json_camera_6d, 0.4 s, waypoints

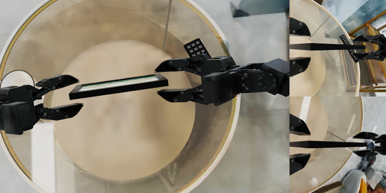R 37 -33 831, -79 1 61, -14 -98 -16, 14. L -148 -7 822, 72 -20 66, 13 98 15, 14. Camera 920, 0 -26 -97
{"right": {"position": [0.037, -0.033, 0.831], "rotation": [-0.591, 0.208, -0.779, -0.138, -0.978, -0.157], "gripper": 0.014}, "left": {"position": [-0.148, -0.007, 0.822], "rotation": [0.681, 0.020, -0.732, 0.134, 0.979, 0.152], "gripper": 0.014}}

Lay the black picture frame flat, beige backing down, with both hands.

{"right": {"position": [0.025, -0.036, 0.872], "rotation": [-0.553, 0.518, -0.653, -0.091, -0.816, -0.570], "gripper": 0.000}, "left": {"position": [-0.160, -0.009, 0.864], "rotation": [0.722, 0.339, -0.603, 0.092, 0.817, 0.569], "gripper": 0.000}}
